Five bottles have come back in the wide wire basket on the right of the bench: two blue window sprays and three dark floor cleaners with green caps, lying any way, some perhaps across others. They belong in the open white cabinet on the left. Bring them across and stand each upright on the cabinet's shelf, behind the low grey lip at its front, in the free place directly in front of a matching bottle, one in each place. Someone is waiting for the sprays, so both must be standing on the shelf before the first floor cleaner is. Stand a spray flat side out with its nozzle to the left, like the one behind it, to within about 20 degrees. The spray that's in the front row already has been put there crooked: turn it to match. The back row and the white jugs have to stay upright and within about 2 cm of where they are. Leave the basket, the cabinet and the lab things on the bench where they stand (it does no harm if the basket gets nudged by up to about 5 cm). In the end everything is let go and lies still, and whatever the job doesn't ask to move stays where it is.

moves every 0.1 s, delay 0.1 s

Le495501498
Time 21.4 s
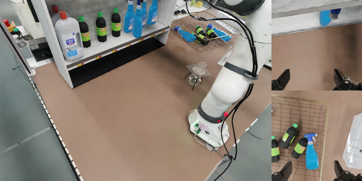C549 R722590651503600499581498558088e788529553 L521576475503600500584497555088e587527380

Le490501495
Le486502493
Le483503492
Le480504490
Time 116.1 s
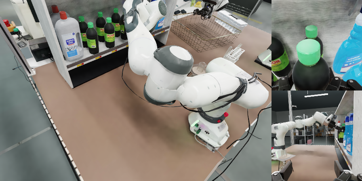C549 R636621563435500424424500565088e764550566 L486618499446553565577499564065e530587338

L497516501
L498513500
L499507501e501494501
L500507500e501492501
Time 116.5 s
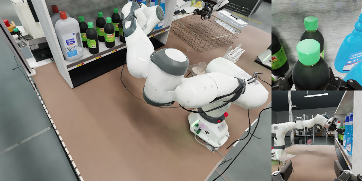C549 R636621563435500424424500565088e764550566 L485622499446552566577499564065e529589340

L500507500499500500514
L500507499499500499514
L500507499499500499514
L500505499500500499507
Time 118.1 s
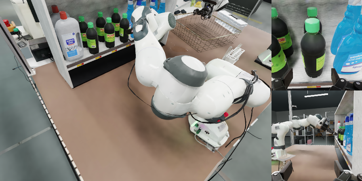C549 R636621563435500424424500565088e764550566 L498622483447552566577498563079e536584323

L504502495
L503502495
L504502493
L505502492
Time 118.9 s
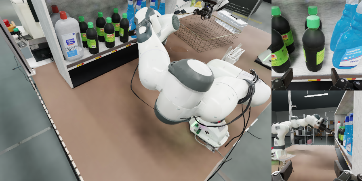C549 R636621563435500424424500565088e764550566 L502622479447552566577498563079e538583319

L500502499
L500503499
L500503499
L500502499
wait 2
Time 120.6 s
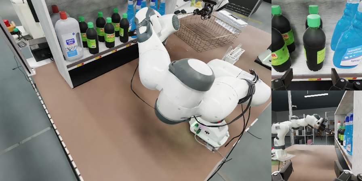C549 R636621563435500424424500565088e764550566 L502623479446553566577498564079e538583319

done
